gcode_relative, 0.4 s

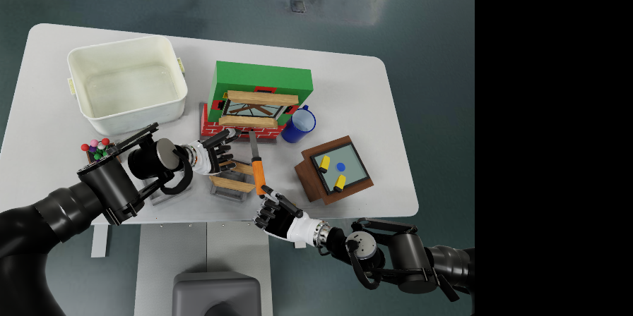R 337 -13 122, 89 45 4, 2 5 -100, 17, tips -63 125 174, -72 165 192, -67 123 143, -86 121 132, -107 126 124. L 463 46 131, 67 -74 3, 5 0 -100, 31, tips 31 112 191, 33 179 200, 40 128 150, 61 130 141, 82 136 135. Camera 195 170 748, 31 -19 -93, 0 -98 20

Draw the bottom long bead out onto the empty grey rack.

T1 G91 G1 X0.0 Y0.0 Z0.0 A0.0 B0.0 C0.0 S0.0
T2 G91 G1 X1.6 Y0.3 Z0.9 A0.1 B-0.3 C-0.1 S36.2
